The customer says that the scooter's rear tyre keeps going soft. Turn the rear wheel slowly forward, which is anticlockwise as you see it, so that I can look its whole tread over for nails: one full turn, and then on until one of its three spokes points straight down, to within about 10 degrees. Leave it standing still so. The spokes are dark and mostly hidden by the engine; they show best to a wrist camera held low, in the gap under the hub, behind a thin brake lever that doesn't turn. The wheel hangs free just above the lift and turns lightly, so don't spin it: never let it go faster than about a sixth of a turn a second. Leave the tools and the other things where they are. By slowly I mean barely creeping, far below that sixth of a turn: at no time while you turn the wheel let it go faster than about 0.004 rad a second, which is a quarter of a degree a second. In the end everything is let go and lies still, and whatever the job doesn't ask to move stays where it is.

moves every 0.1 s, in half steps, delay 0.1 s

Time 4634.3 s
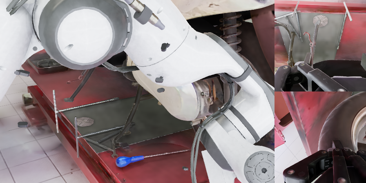C521 R580632457519550585478418553000e483521380 L410566561540589523449501586088e288522474

R522478496503506499500
R522478496504506498500
R522478496503506499500
R522478496504508501500
R522478496503506499500
R522478496504506498500
R522478496503506499500
R522478496504508501500
R522478496503508499500
R522478496504506498500
R522478496503508499500
R522478496504508501500
R522478496503508499500
R523478494504506498500
R523478494503508499500
R523478494504508501500
R523478494503508499500
R523478494504506498500
R523478494503506499500
R523478494504508501500
R523478494503508499500
R523478494504506498500
R523478494504508501500
R523478494504508501500
R523478494504508501500
R523478494504506498500
R523478494504506498500
R523478494504506498500
R523478494504506498500
R523478494504506498500
R523478494504506498500
R523478494504506498500
R523478494504506498500
R523478494504506498500
R523478494504506498500
R523478494504506498500
R523478494504506498500
R523478494504506498500
R523478494504506498500
R523478494503506499500
R523478494504508501500
R523478494503506499500
R523478494504506498500
R523478494504508501500
R522478496504508501500
R522478496504508501500
R523478494504506498500
R523478494504508501500
R523478494504508501500
R523478494504508501500
R523476494504506498500
R523478494503506499500
R523478494504508501500
R523478494504506501500
R522478496504506498500
R522478496504506501500
R522478496504508501500
R522478496503506499500
R522478496504506498500
R522478496503506499500
R522478496504508501500
R522478496503506499500
R522478496504506498500
R522478496503506499500
R522478496504508501500
R522478496503508499500
R522478496504506498500
R523478494503508499500
R522478496504508501500
R522478496504508501500
R522478496504506498500
R523478494503506499500
R523478494504508501500
R523478494503506499500
R522478496504506498500
R522478496504508501500
R522478496504508501500
R522478496504508501500
R522478496504506498500
R522478496504508501500
R523478494504508501500
R523478494504508501500
R523478494504506498500
R523478494503506499500
R523478494504508501500
R523478494504506501500
R522478496504506498500
R522478496504506498500
R522478496504506498500
R522478496504506498500
R522478496504506498500
R522478496504506498500
R522478496504506498500
R522478496504506498500
R522478496504506498500
R522478496504506498500
R522478496504506498500
R522478496504506498500
R522478496504506498500
R522478496504506498500
R522478496503506499500
R522478496504508501500
R522478496503506499500
R522478496504506498500
R522478496503506499500
R522478496504508501500
R522478496503508499500
R522478496504506498500
R522478496503508499500
R522478496504508501500
R522478496503506499500
R522478496504506498500
R522478496503508499500
R522478496504508501500
R522478496503508499500
R522476496504506498500
R523478494503508499500
R523478494504508501500
R523478494503508499500
R523476494504506498500
R523476494503508499500
R523476494504508501500
R523476494503506499500
R523478494504506498500
R522478496504506501500
R522478496504508501500
R522478496504508501500
R522478496504506498500
R522478496504508501500
R522478496504508501500
R522478496504506501500
R522478496504506498500
R522478496504506501500
R522478496504508501500
R522478496504506501500
R522478496504506498500
R522478496503506499500
R522478496504508501500
R522478496503506499500
R522478496504506498500
R522478496503506499500
R522478496504508501500
R522478496503506499500
R522478496504506498500
R522478496504506501500
R522478496503508502500
R522478496504508501500
R522478496504506498500
R522478496504506498500
R522478496504506498500
R522478496504506498500
R522478496504506498500
R522478496504506498500
R522478496504506498500
R522478496504506498500
R522478496504506498500
R522478496504506498500
R522478496504506498500
R522478496504506498500
R522478496504506498500
R522478496504506498500
R522478496503506499500
R522478496504508501500
R522478496503506499500
R522478496504506498500
R522478496503506499500
R522478496504508501500
R522478496503506499500
R522478496504506498500
R522478496503506499500
R522478496504508501500
R522478496503506499500
R522478496504506498500
R522478496503506499500
R522478496504508501500
R522478496503506499500
R522478496504506498500
R522478496503506499500
R522478496504508501500
R522478496503506499500
R522478496504506498500
R522478496503506499500
R522478496504508501500
R522478496503506499500
R522478496504506498500
R522478496503506499500
R522478496504508501500
R522478496503506499500
R522478496504506498500
R522478496503506499500
R522478496504508501500
R522478496503506499500
R522478496504506498500
R522478496503506499500
R522478496504508501500
R522478496503506499500
R522478496504506498500
R522478496503506499500
R522478496504508501500
R522478496503506499500
R522478496504506498500
R522478496503506499500
R522478496504508501500
R522478496503506499500
R522478496504506498500
R522478496503506499500
R522478496504508501500
R522478496504506501500
R522476496504506498500
R522478496504506498500
R522478496504506498500
R522478496504506498500
R522478496504506498500
R522478496504506498500
R522478496504506498500
R522478496504506498500
R522478496504506498500
R522478496504506498500
R522478496504506498500
R522478496504506498500
R522478496504506498500
R522478496504506498500
R522478496503506499500
R522478496504508501500
R522478496503506499500
R522478496504506498500
R522478496503506499500
R522478496504508501500
R522478496504506501500
R522476496504506498500
R522476496504506501500
R522478496504508501500
R522478496503506499500
R522478496504506498500
R522478496503506499500
R522478496504508501500
R522478496503506499500
R522478496504506498500
R522478496503506499500
R522478496504508501500
